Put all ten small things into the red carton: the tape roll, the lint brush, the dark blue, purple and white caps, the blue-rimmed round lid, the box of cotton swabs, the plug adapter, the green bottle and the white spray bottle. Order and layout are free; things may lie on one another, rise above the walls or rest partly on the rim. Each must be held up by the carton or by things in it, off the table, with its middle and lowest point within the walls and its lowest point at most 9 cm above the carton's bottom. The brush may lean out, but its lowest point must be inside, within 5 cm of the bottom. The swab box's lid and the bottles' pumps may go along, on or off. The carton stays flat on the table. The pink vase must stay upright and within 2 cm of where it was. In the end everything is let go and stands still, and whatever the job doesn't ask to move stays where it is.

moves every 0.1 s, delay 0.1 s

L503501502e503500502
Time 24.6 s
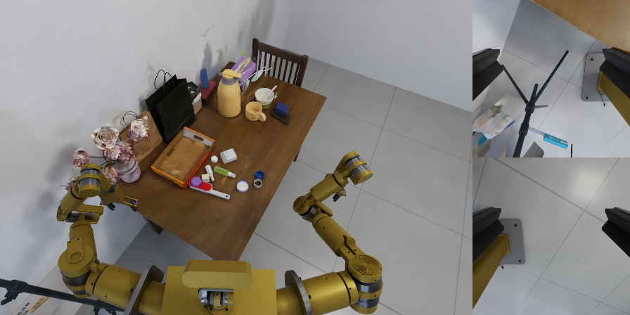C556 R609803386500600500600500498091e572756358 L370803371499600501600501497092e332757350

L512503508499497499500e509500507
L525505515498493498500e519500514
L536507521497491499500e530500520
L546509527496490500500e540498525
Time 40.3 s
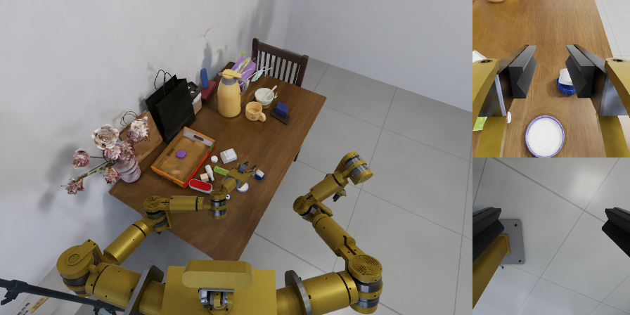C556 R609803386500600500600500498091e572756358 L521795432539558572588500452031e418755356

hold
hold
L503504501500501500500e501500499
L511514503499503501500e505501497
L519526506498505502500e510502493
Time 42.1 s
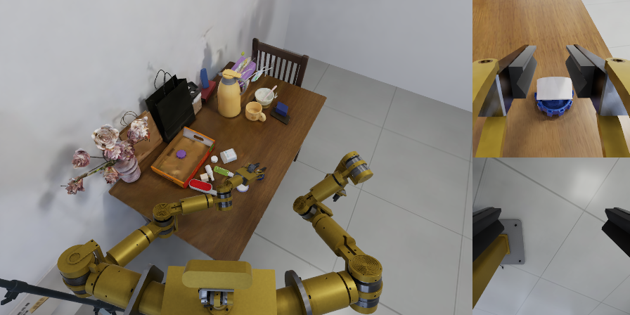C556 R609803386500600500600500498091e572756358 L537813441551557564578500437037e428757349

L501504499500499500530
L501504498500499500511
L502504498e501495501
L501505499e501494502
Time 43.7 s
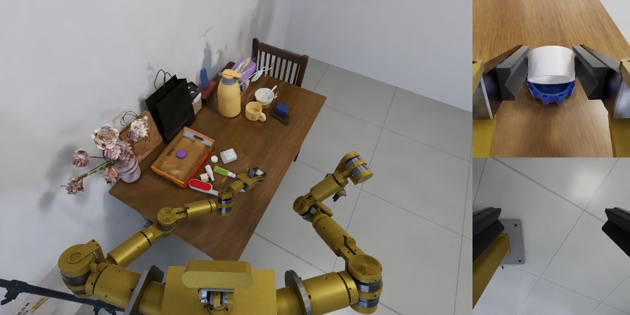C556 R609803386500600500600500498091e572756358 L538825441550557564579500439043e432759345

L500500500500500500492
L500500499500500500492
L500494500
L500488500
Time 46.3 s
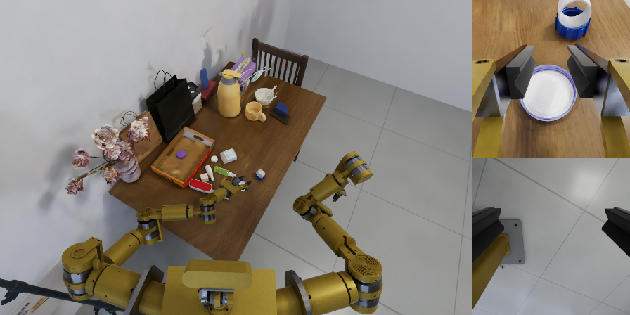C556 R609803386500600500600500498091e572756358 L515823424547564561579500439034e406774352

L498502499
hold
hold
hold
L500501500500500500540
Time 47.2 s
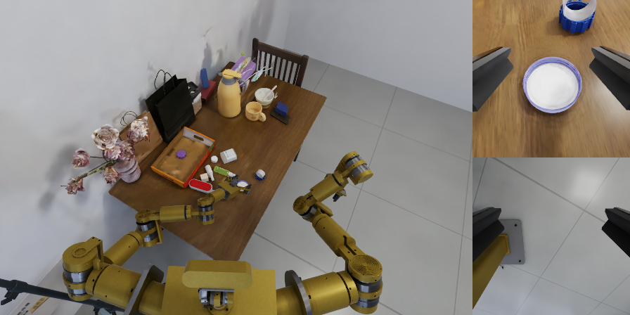C556 R609803386500600500600500498091e572756358 L514824424547564560579500439080e404776351

L500503500
L500504499
L500504499
L500505500e499497502
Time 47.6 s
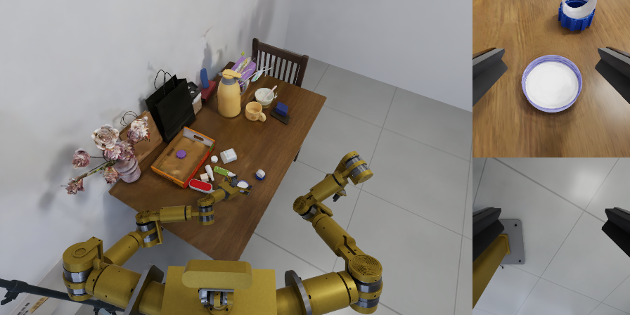C556 R609803386500600500600500498091e572756358 L514825424547564560579500438085e404777350

L499505500e498497503
L498504501
L500504500
L500504500
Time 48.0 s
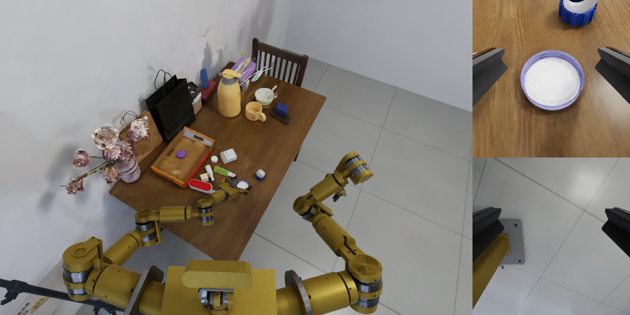C556 R609803386500600500600500498091e572756358 L514827424547564560579500439085e403777351

L500504500
L500503500
L500503500
L500503500
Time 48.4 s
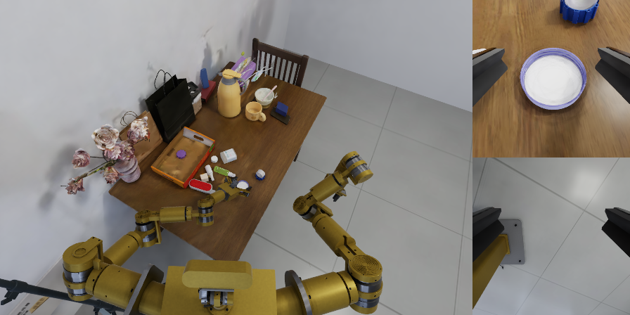C556 R609803386500600500600500498091e572756358 L514828424547564561579500439085e403777350

L500503499
L500503499
L500503500
L500503500
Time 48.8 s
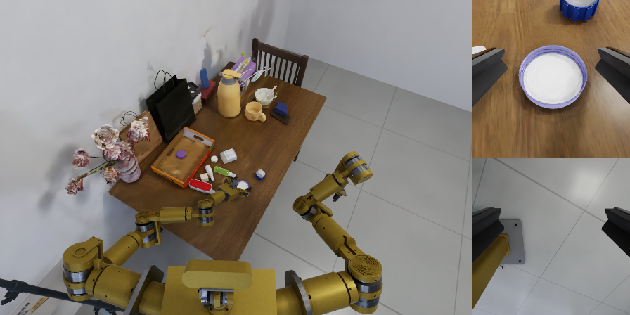C556 R609803386500600500600500498091e572756358 L514829424547564561579500439085e403778350

L500502499
L500502499
L500502500e500497503
L500503500e500496503
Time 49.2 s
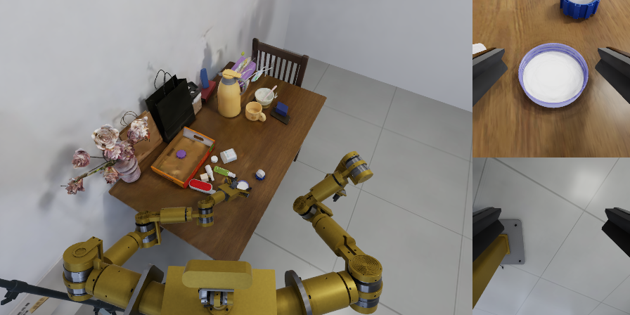C556 R609803386500600500600500498091e572756358 L514830424547564560579500439085e403778350

L499502501
L500501500500500500470
L500500500500500500470
L500500500500500500480
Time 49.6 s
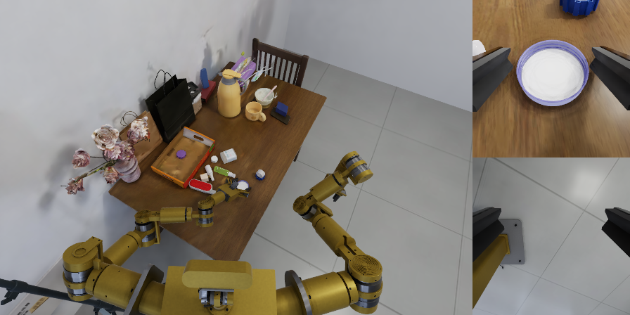C556 R609803386500600500600500498091e572756358 L514831424547564560579500439072e403777350

L500500500500500500490
L500500500500500500490
L500500500500500500490
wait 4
L500495500
L500488500
L501477500
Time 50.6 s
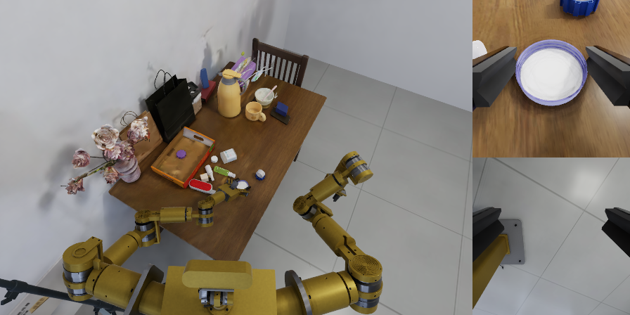C556 R609803386500600500600500498091e572756358 L514830424547564560579500439067e403776351

L501468501
L494459507500496500490
L487453513500492500490
L485449517501490499490
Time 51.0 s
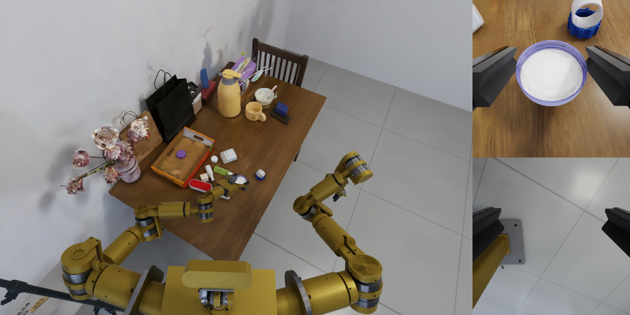C556 R609803386500600500600500498091e572756358 L510817426543565562582501443067e404771355

L481449519501488499490
L490470511501493500490
L500489503
hold
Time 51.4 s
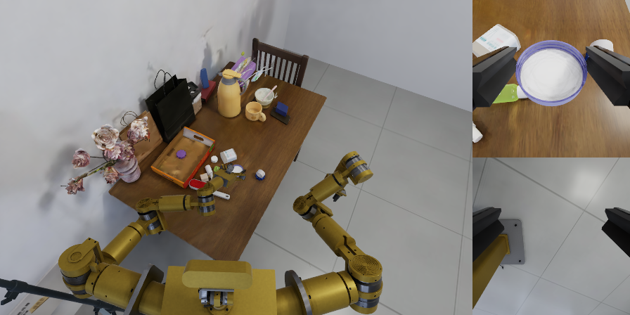C556 R609803386500600500600500498091e572756358 L505801432536564568588500453067e408763358

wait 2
L494502509500499500490e496500501
L475507533499496500490e489498505
L447513563499491501490e479496509
L420515585499486501490e472493511
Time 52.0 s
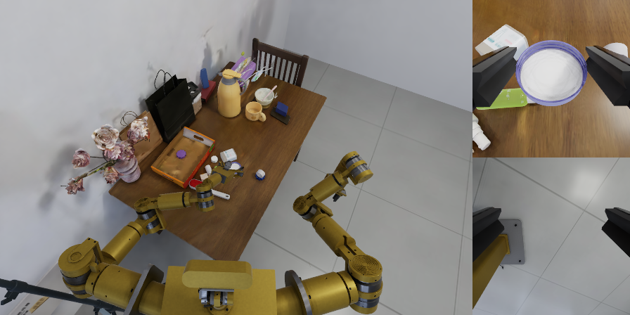C556 R609803386500600500600500498091e572756358 L499803441533565568590500456067e405762359

L399514592500484501490e468492511
L386511589501483500490e466492510
L387507576501484500490e468492508
L401503557501487500490e475492506
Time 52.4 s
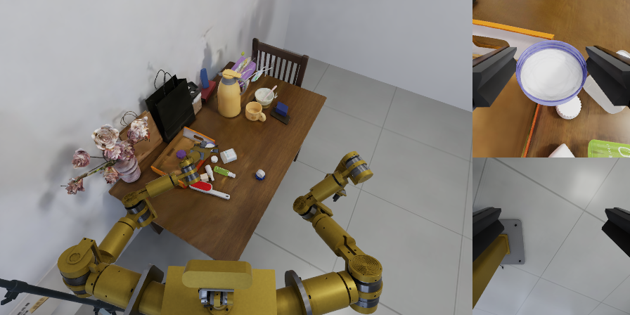C556 R609803386500600500600500498091e572756358 L459809478518565574597500477067e393760363

L436500533501492499490e483495503
L472500512500496500490e493498501
L494500502
hold
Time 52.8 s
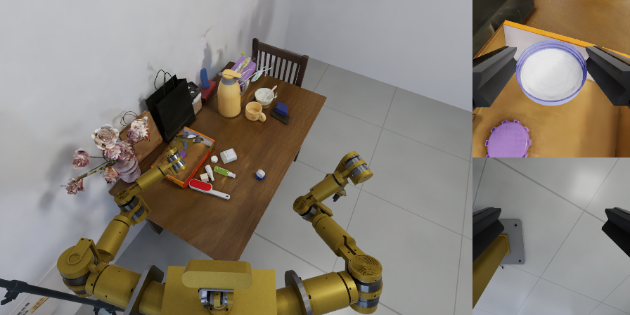C556 R609803386500600500600500498091e572756358 L437810491510565576599500487067e386758365

hold
hold
L500504500
L500509500
L500512499
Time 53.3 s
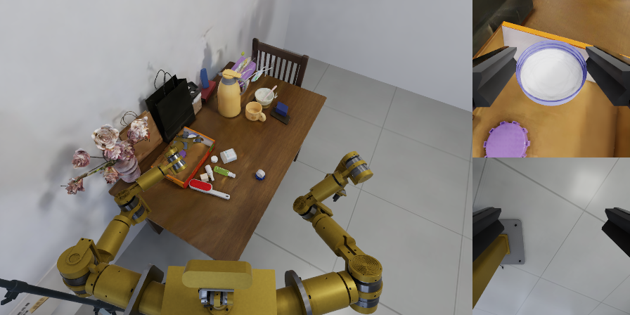C556 R609803386500600500600500498091e572756358 L437810491510564576599500487067e386758365

L500513499
L500513499
L500513499
L500513500
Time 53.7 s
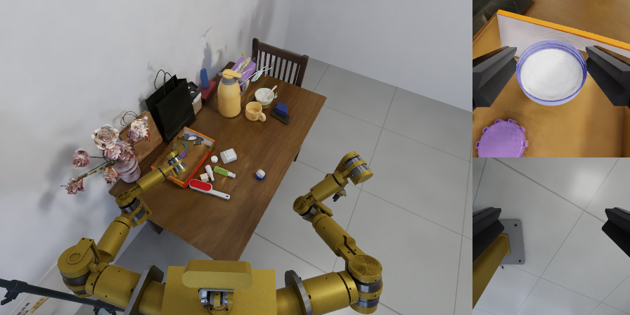C556 R609803386500600500600500498091e572756358 L437815491510564576599500487067e387760364

L500513500
L500512499
L500512499
L499513499
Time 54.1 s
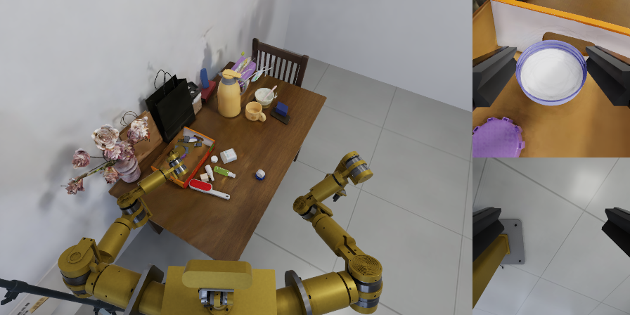C556 R609803386500600500600500498091e572756358 L437820491510564576599500487067e388762363

L500513499
L500513499
L500512500
L500513500
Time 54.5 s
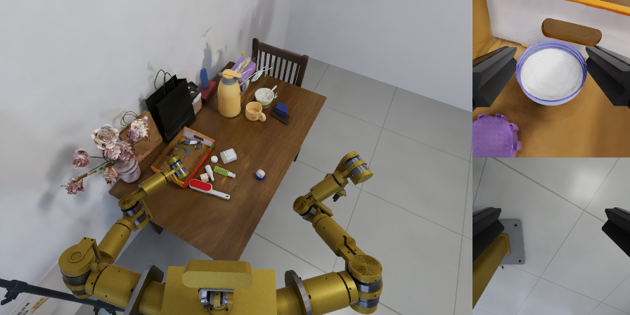C556 R609803386500600500600500498091e572756358 L437825491510564576599500487067e389764362

L500513499
L500510499
L500506499
L500503500500500500514
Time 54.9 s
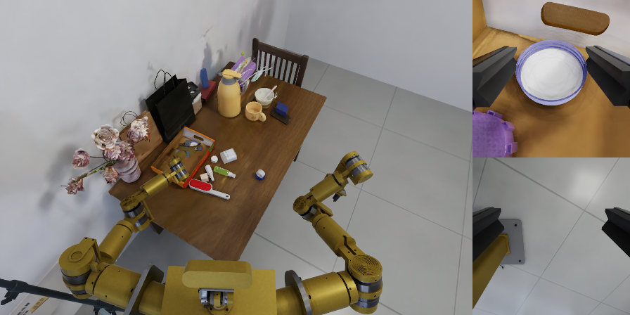C556 R609803386500600500600500498091e572756358 L437829491510564576599500487067e390765361

L500501500500500500514
L500500499500500500511
hold
hold
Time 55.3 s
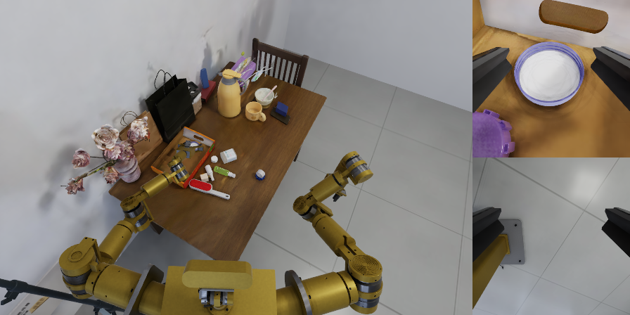C556 R609803386500600500600500498091e572756358 L437829491510564576599500486079e390766361

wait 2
L500494500
L500488500
L500478501
L500469501
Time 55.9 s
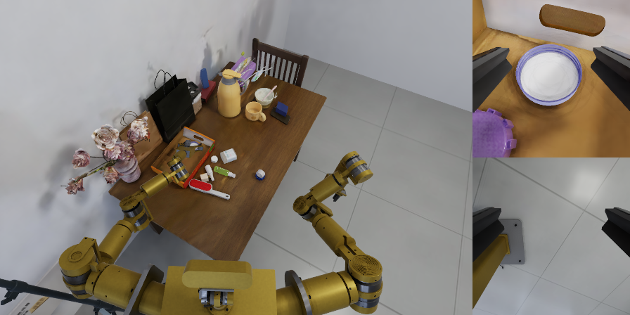C556 R609803386500600500600500498091e572756358 L437827490510565576599500487079e389765362

L499463496
L497460490
L494461485
L494461483
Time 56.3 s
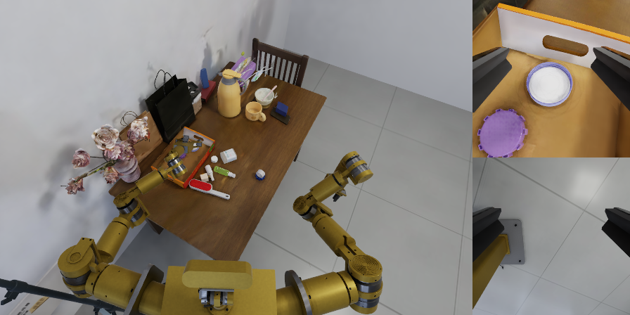C556 R609803386500600500600500498091e572756358 L437812487510565575599500487079e383761364

L492461480
L492461479
L496477489
L500492498
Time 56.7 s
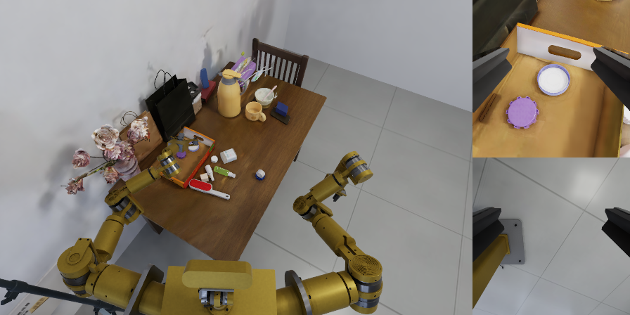C556 R609803386500600500600500498091e572756358 L434797479510565576599500486079e376759365

hold
hold
hold
R500501503500499500500e500501500
R500503510502496499500e499503498
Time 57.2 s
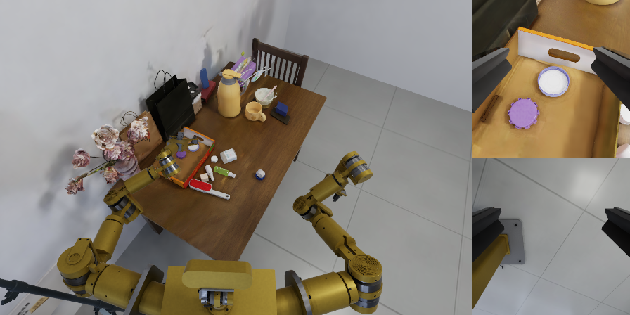C556 R608803386500600500600500498091e572756358 L434796478511564576599500486079e375758365

R498506519504491498500e497506496
R493510528505487497500e496508495
R488512536506484497500e495510493
R479514542508482498500e495511492
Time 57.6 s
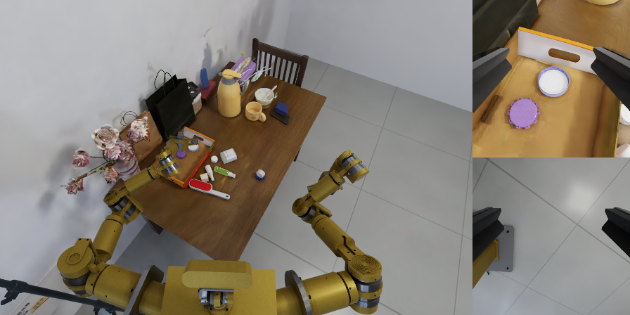C556 R607805396503600507599496513091e571758357 L434796478511564576599500486079e375758365

R469516546509481500500e494513491
R459517547510480501500e494513490
R448516547511479503500e494514489
R436516542510480506500e494513489
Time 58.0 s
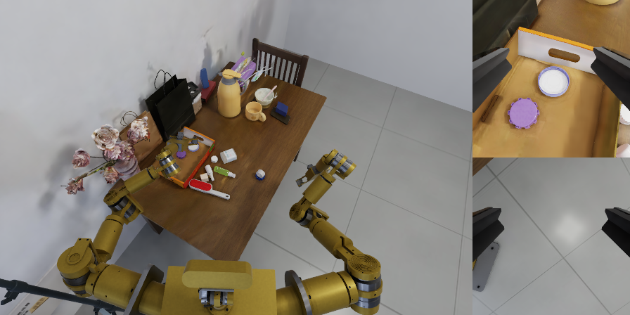C556 R593811418499597523591491541091e568763353 L434796478511564576599500486079e375758365

R429514535509481509500e494513489
R426511529509483510500e495513489
R427509520508486511500e495513488
R430506513507488511500e495512489
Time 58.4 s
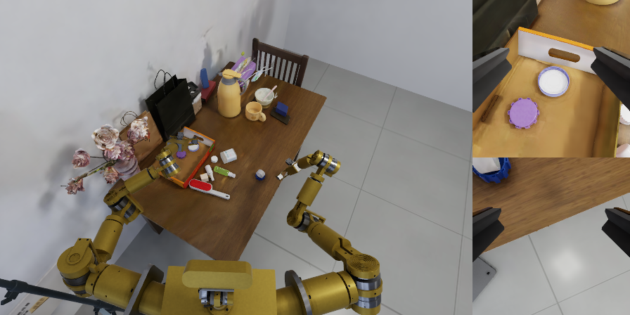C556 R563816435479591536578494563091e566769349 L434796478511564576599500486079e375758365

R438503508506490511500e496509491
R449501503504492510500e496507493
R463501500502495507500e498504495
R479501500501497504500e499502497
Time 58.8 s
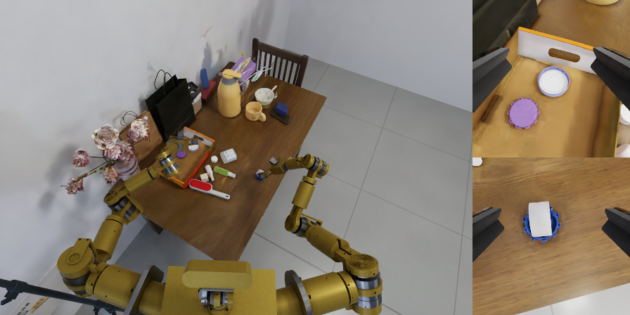C556 R538816439460583539569499572091e564772345 L434796478511564576599500486079e375758365

R492501499e500501499
hold
hold
hold
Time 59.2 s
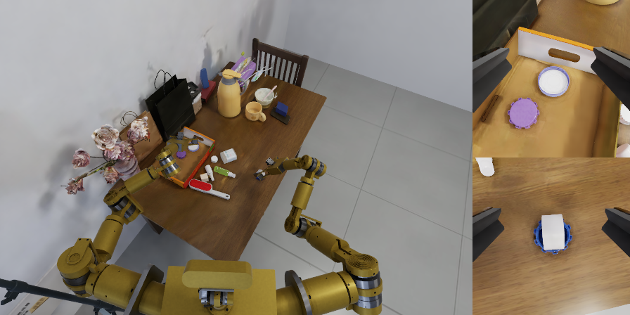C556 R534816439458582539568500574091e564773345 L434796478511564576599500486079e375758365

hold
R501504499500500500491
R502509499500501500491
R502512499500501500494
R500512499e510510498
R500511499e512510499
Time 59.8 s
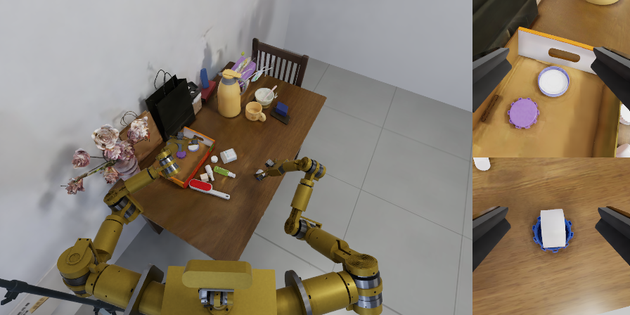C556 R534819438457581539568500573082e564775343 L434796478511564576599500486079e375758365

R504512500
R502512500
R500511499
R500511499
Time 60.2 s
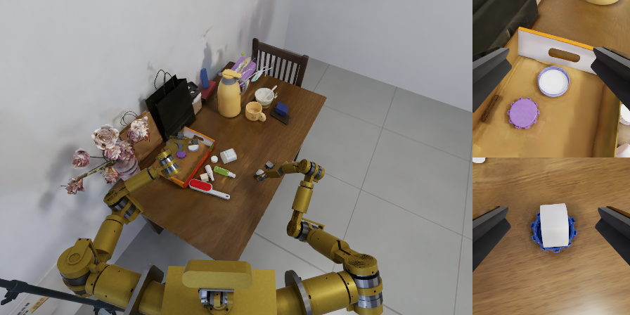C556 R534824438458582539568500573082e567779342 L434796478511564576599500486079e375758365

R500512499e510507499
R500512499e511508499
R503513500
R501509500
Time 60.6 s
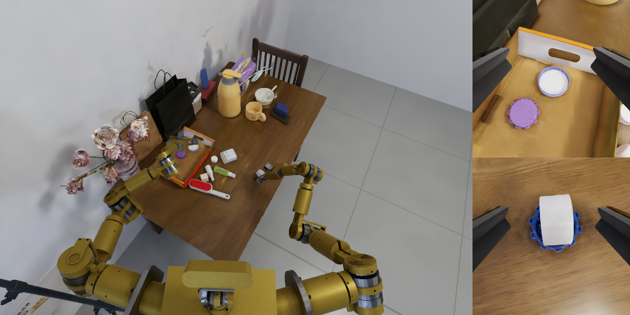C556 R534829438457581539568500573082e569782341 L434796478511564576599500486079e375758365

R501506499
R500503500499500500460
R500501500499500500460
R500499500500500500467
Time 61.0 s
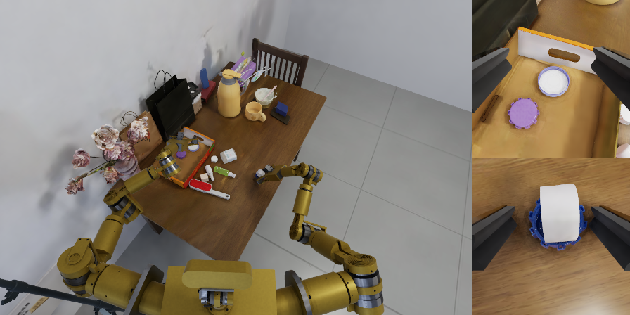C556 R534831438457582538568501573063e570783340 L434796478511564576599500486079e375758365

R501499501501500500487
R500500500500500500489
R500501499500500500489
R500499501500500500489
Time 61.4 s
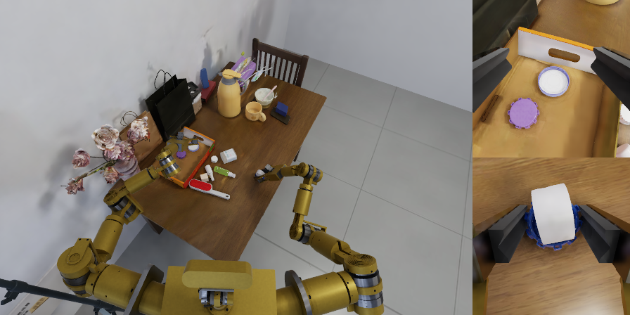C556 R534831438457582539568501573051e570782341 L434796478511564576599500486079e375758365

R500494501
R500488500
R500477501e504494508
R500469501e504490511
R499470501
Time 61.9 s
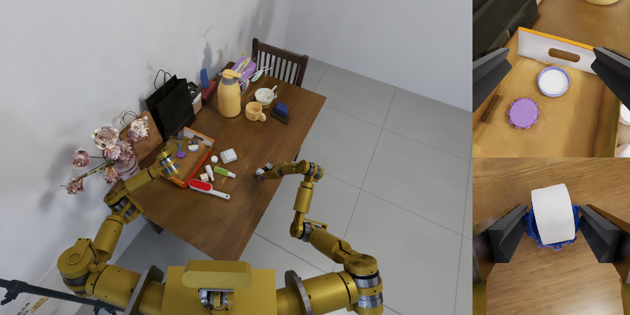C556 R534825437457582538568502573051e570780343 L434796478511564576599500486079e375758365

R495473500
R496485500
R499495501
hold
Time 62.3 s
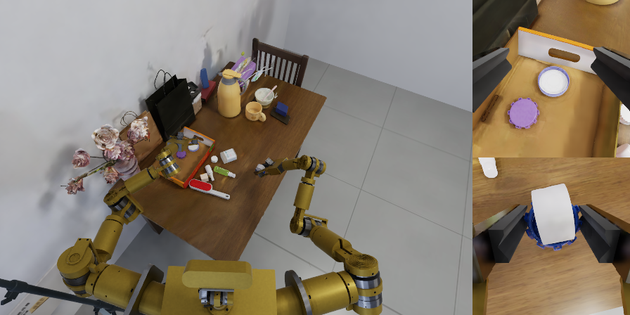C556 R533816438458582539568500573051e570776345 L434796478511564576599500486079e375758365

hold
R498498501501500500490e501501500
R493493504502500500490e503500501
R486486507504500500490e505498503
R479480509505499500490e508498505
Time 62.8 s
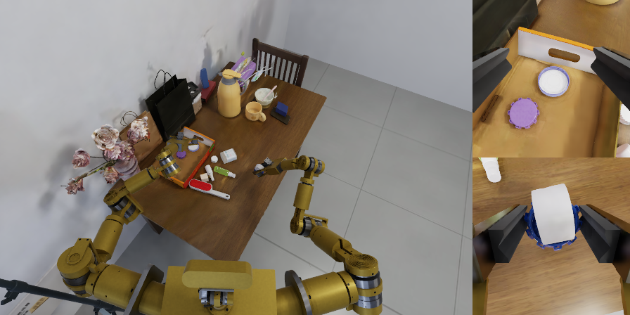C556 R530814438457581540568499573051e571776346 L434796478511564576599500486079e375758365

R474478508506498500490e512496507
R470478505506498500490e514497508
R467483500505498500490e517496508
R465488494505498499490e519496509
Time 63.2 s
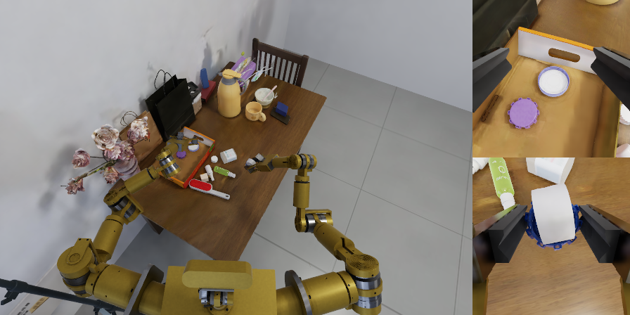C556 R517805441455577546567495574051e576775348 L434796478511564576599500486079e375758365

R468497488503498499490e521496509
R472506483e522495509
R477515480499499499490e523494509
R485523478497499498490e523493509
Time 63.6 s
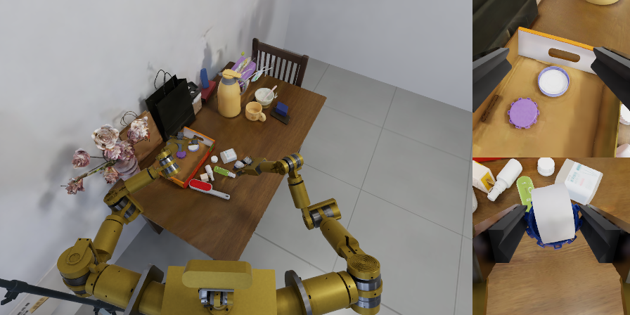C556 R503804435454575547566494575051e584773351 L434796478511564576599500486079e375758365

R492528476496499498490e522493508
R499530478495501498490e521493507
R504531481495502497490e519493506
R507526485496502497490e515494505
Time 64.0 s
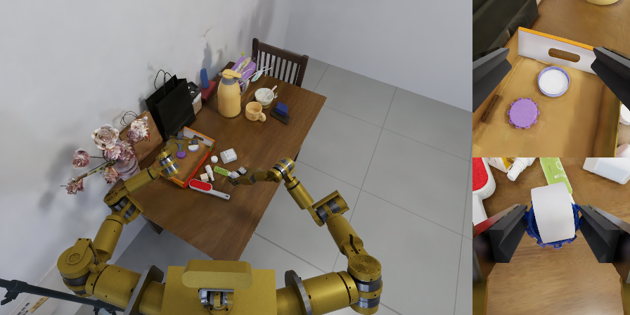C556 R498816425455579542566498575050e593771354 L434796478511564576599500486079e375758365

R507520489497501498490e512496503
R505512495498501499490e507497502
R504505499e503499501
hold
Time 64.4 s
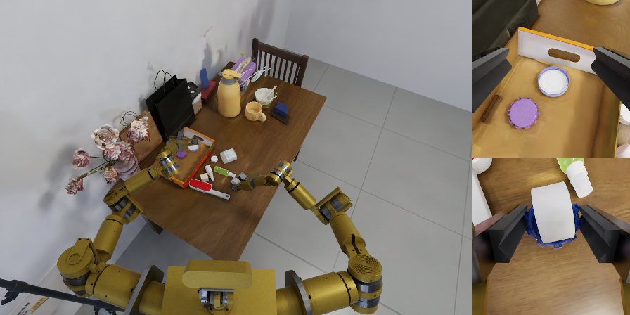C556 R500823421458582539568500573050e597769355 L434796478511564576599500486079e375758365

hold
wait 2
R502504500
R503509499
R503511499
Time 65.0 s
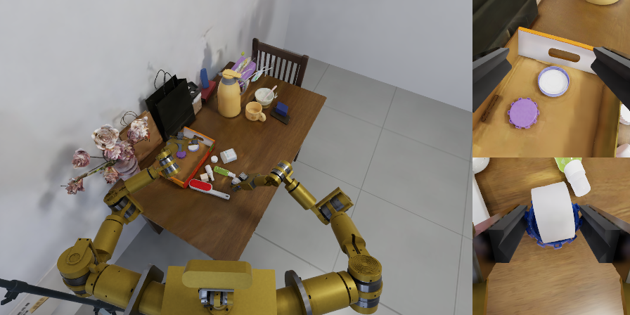C556 R501824421458582539568500573050e598770355 L434796478511564576599500486079e375758365

R501510499
R500510500
R500510500
R501508499
